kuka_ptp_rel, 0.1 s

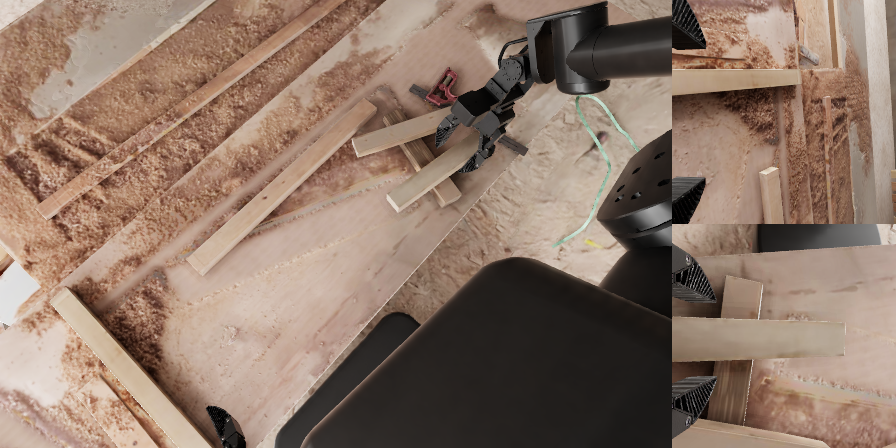R joints -21 -79 66 -72 -18 -19 41, 273 -483 67, 8 37 -93, 99 -17 1, 67. L joints 58 12 4 -144 8 26 -1, 269 231 191, 81 -12 -57, -15 -99 -1, 105. Camera 139 22 940, 23 -24 -94, -73 -69 0

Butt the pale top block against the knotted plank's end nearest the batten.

R: PTP_REL {A1 0.03, A2 1.38, A3 -0.12, A4 1.88, A5 0.77, A6 -0.40, A7 -0.07}
R: GRIP(56.8)
